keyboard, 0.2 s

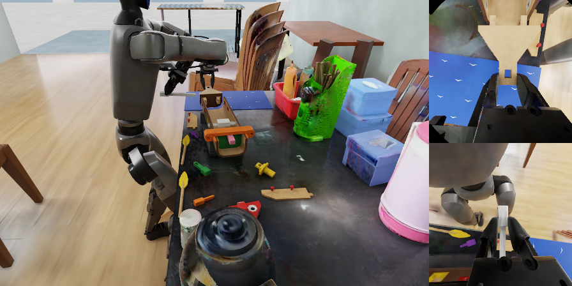R -181 382 956, -56 82 -10, -20 -2 98, 16. L -27 426 1123, 8 88 -48, -98 -1 -18, 28. Camera 519, 0 54 84, 100 0 0

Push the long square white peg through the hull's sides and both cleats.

R> d1 f12 e1 l1 x16 L> x28
